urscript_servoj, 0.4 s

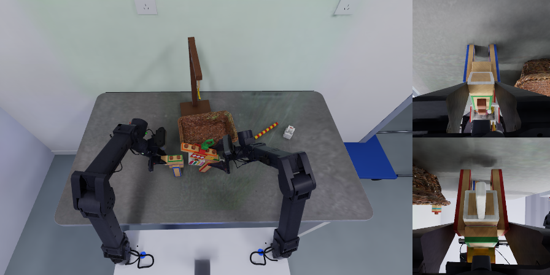R joints 14 116 68 -10 -63 -58, 367 -42 99, -1 95 -32, -100 -2 -3, 63. L joints -9 104 86 -63 32 78, 354 155 124, 1 -54 -84, 100 3 0, 31. Camera -92 -8 955, 56 -2 -83, -3 -100 1
servoj([0.2503, 2.0291, 1.1880, -0.1704, -1.1004, -1.0054]) # right
rq_move(72) # right
servoj([-0.1581, 1.8187, 1.5017, -1.1004, 0.5633, 1.3639]) # left
rq_move(165) # left

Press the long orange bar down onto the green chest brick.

servoj([0.2893, 2.0314, 1.2576, -0.3280, -1.0590, -1.0293]) # right
rq_move(192) # right
rq_move(255) # left
